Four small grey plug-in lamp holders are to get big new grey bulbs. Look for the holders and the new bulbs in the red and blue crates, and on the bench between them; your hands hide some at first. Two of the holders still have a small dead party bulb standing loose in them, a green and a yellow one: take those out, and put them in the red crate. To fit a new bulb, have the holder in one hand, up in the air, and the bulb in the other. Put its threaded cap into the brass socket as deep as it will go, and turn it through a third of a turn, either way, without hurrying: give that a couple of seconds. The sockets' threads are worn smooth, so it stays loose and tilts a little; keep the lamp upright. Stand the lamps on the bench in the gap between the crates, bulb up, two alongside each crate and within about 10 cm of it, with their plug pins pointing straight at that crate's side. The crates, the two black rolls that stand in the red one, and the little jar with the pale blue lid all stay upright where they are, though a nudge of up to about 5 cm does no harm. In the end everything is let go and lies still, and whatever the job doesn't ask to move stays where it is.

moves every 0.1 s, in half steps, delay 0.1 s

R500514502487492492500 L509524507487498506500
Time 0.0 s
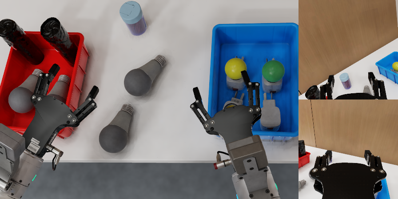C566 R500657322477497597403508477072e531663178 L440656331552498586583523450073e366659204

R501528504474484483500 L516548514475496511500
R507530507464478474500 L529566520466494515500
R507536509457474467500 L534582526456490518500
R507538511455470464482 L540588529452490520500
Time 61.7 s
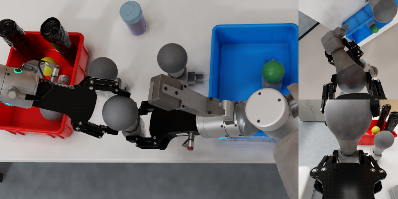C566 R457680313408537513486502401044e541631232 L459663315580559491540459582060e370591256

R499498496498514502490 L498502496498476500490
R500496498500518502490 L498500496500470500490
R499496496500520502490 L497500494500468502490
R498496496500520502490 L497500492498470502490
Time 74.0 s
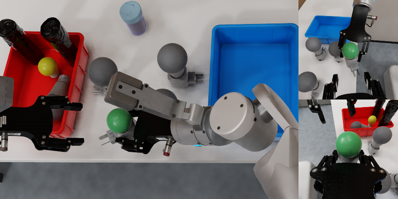C566 R453677311420557518478500402045e546631228 L440666312582557508509500400056e345615239

R464530505500478498490
R482512502500490498490
R492502503
hold
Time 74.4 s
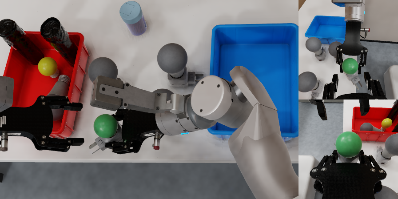C566 R447682311419558507492500400045e536630236 L440666312582557508509500400056e345615239

hold
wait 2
L518514502
L535526506
L540532501
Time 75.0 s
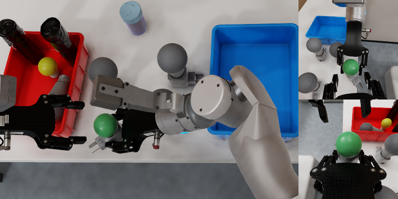C566 R447682311419558507492500400045e536630236 L442667313582557508510500400056e347616239

L536528501
L528522500
L522518499
L514514500
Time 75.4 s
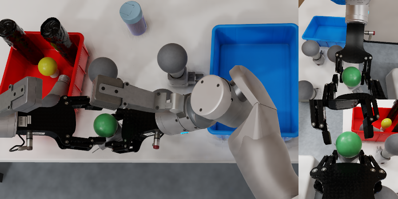C566 R447682311419558507492500400045e536630236 L448671313582557508510500400056e351618242

L512512498
L506508499500500502460
L502506498500500502460
L502504498500500500460
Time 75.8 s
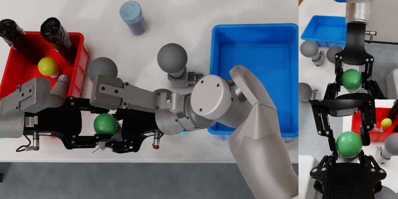C566 R447682311419558507492500400045e536630236 L450673313581557508510500400043e352619243

L502504498500502500460
L500504498500502500460
L500504500500500500460
L500490500
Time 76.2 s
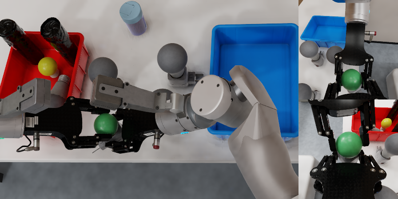C566 R447682311419558507492500400045e536630236 L450673313582557508509500400042e352619243

L500478498
L500458500
L500444502
R501500510500494502490 L485446506502494498490
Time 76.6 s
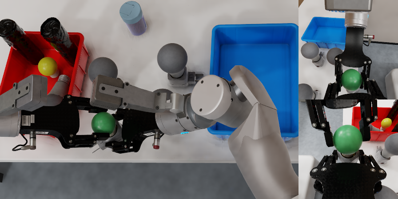C566 R447682311419558507492500400045e535630236 L450668313581558508510500400042e351618242

R503500520498488502490 L467454510501486496490
R502502518498492500490 L449488525503466492490
R501502510 L444516534503450490490
L431542531502440488490
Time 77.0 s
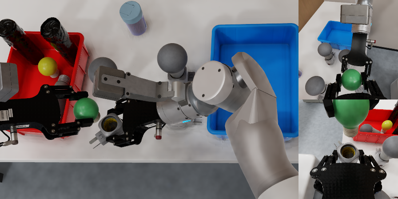C566 R447682314418557502497499400045e530628239 L443662318581554524528501404042e344617236

Re508488503 L426544534506434485490
Re508488503 L422548534506430485490
R506504501 L425548532506432487490e488550441
L429546531509434489490e504558455
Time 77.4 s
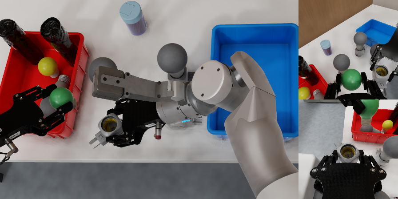C566 R447682314418557502498500400045e530627240 L427669328563543565571502430042e337624224

L434546533511432489490
L436548533501432494490
L436548533492434499490
L434540539484434500490
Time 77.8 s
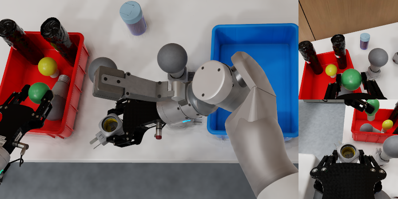C566 R447682314418557502498499400045e530627240 L411678336523538589597501474042e342635219

L435540543478434499490
L439532544479436497490
Re508490501 L441530544481438494490
Re508488503 L456542534487452494490
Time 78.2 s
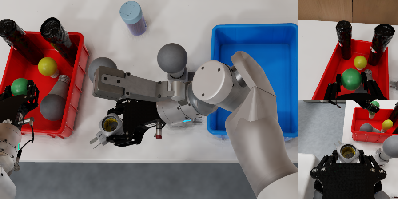C566 R447682314418557502497499400045e530627240 L395687344480552583597501523042e356643226

R504502499 L469550528491464493490
L484554514494480497490
L497546506498494498490e532514500
L500536502e519514493
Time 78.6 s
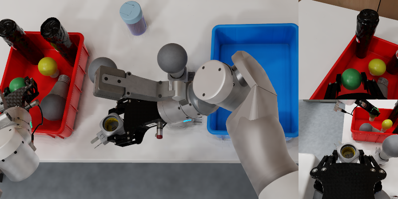C566 R447682314418557502497499400045e531625241 L389696348465557574590501543042e369646232

L499534496
L500520500
L500514500
L502508500500500500514
